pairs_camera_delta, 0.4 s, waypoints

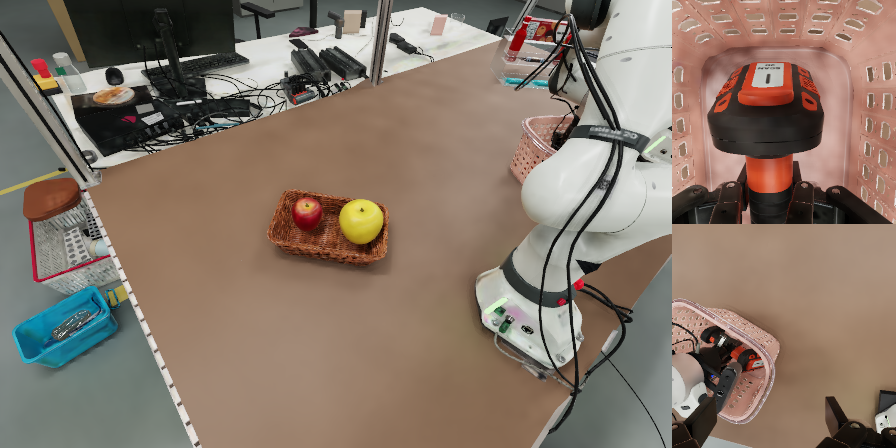R 906 -544 972, -24 83 51, 73 -20 65, 88. L 730 -195 1075, -7 66 75, 17 75 -64, 34. Camera 671, 8 -66 -75

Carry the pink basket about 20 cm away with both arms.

R: position x=+0 y=+3 z=+0 rotation rx=+0.1 ry=+0.4 rz=+0.2 | L: position x=-2 y=-81 z=-95 rotation rx=+1.6 ry=-16.3 rz=-18.5 grip=+26
